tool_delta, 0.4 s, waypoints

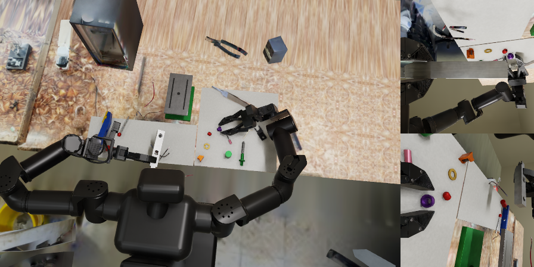R 109 1422 436, -86 47 -19, -21 0 98, 35. L -199 1314 260, 94 29 -15, 28 -95 -11, 26. Camera 1445, 0 96 28, 100 0 0

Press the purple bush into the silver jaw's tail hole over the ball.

R496500503500500500499 L500500500500500500474
